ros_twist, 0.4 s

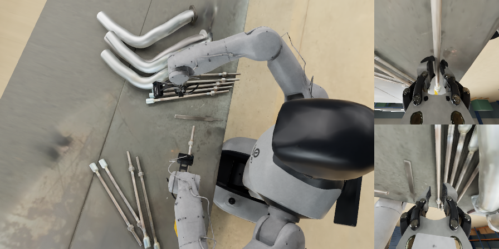R 503 -216 93, 0 0 -100, 45 -89 0, 28. L 337 188 68, 0 0 -100, -99 -17 0, 12. Camera 341 166 1086, 7 -23 -97, -94 -33 1

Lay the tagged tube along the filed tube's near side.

right_twist: {linear: {x: 0.000, y: 0.000, z: 0.000}, angular: {x: 0.00, y: 0.00, z: 0.00}}
right_gripper: {position: 0.027}
left_twist: {linear: {x: 0.020, y: 0.042, z: 0.000}, angular: {x: 0.00, y: 0.00, z: 0.12}}
left_gripper: {position: 0.000}
